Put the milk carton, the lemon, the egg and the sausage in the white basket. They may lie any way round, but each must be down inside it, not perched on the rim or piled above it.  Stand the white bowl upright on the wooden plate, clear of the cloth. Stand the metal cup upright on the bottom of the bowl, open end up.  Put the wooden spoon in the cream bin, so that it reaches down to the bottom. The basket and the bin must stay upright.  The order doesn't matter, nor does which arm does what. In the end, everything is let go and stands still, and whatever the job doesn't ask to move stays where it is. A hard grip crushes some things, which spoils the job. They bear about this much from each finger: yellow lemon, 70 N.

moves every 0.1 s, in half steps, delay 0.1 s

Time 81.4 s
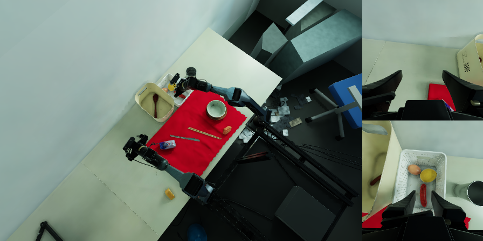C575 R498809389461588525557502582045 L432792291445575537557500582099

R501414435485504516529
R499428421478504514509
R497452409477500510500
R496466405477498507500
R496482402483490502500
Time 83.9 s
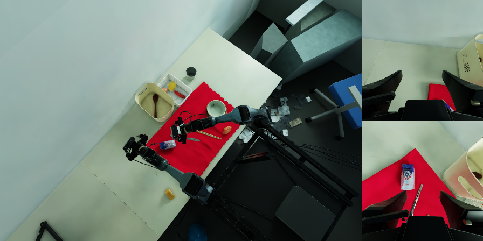C575 R494810312448585498483491598081 L432792291445575537557500582099

R502536448486498499500
R503532458489498499500
R505528461490500498500
R504526465490500498500
R503524468492500497500
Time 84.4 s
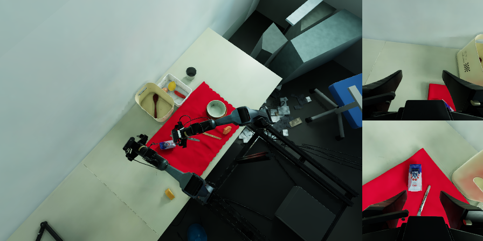C575 R494814305447585493481496598081 L432792291445575537557500582099

R503524470493500498500
R505524472493500498500
R505522472493500498500
R505522472492500497500
R503520476492500497500
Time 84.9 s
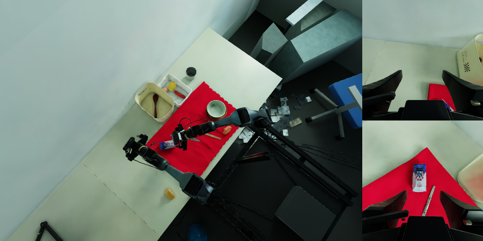C575 R494816302447584491480498598081 L432792291445575537557500582099

R503518482495500497500
R502516485
R504514486
R504512489
R504512489
R503512492
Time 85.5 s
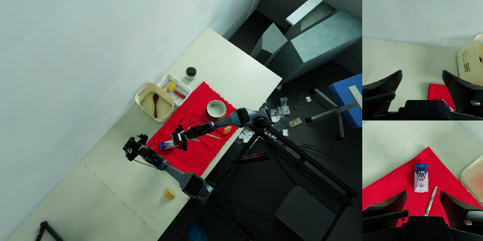C575 R494817300447584490480500598081 L432792291445575537557500582099

R502508493
R502504496
hold
hold
hold
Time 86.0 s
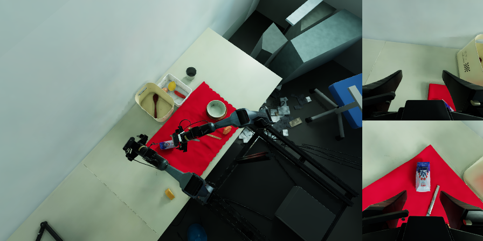C575 R495818299448585489480501598081 L432792291445575537557500582099

hold
R490514498
R483528496
R476540494
R473542494
R473536494
R476530494
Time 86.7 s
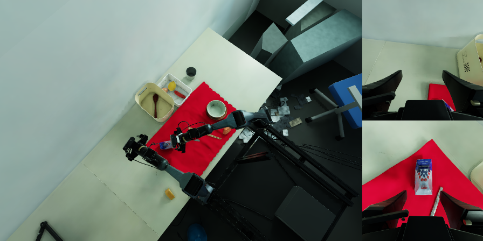C575 R492826298449585489480501598081 L432792291445575537557500582099

R478524496
R480520496
R485514498
R487510498
R489502499
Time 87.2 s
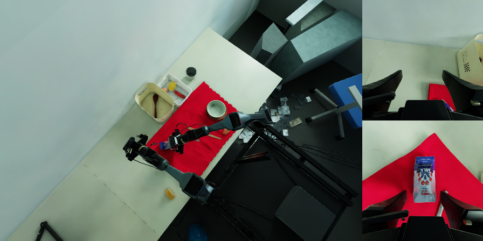C575 R489833297449585488480501598081 L432792291445575537557500582099

R492496499
R493494501501500504460
R493492501501500504460
R494492500500500503460
R496494501501498502460
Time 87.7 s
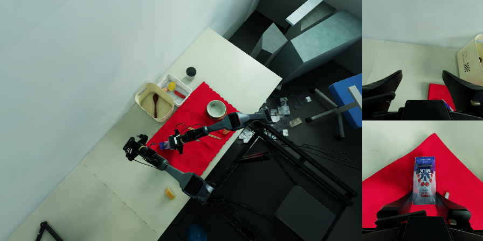C575 R488834297449585488481502598048 L432792291445575537557500582099

R496494501501498502460
R496494501501498502460
R498494501501500502460
R498478501
R498462501
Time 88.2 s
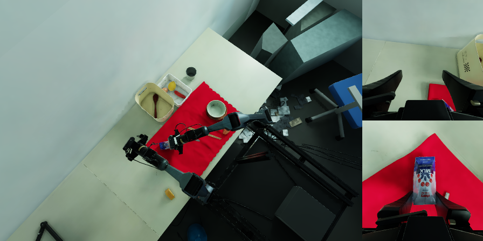C575 R488834297448585488481502598047 L432792291445575537557500582099

R498432501
R497402500
R496376498500498506490
R496360498498498507490
R497394497497500508490
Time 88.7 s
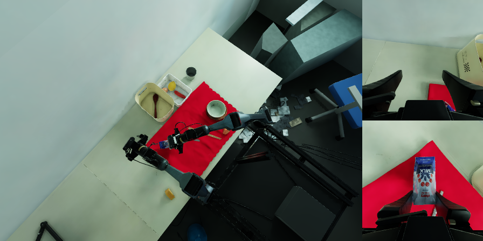C575 R489824298451587490480500598047 L432792291445575537557500582099

R500432497495500507490
R500464497
R500476497
R500476497
R499476498
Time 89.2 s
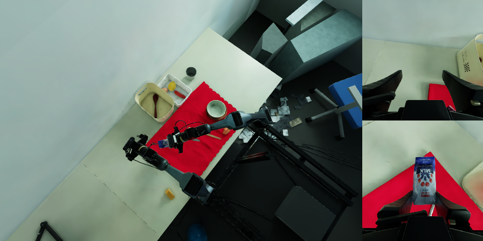C575 R488815297449586490480500598047 L432792291445575537557500582099

R499478498
R499482498
R498490501
R498496501
hold
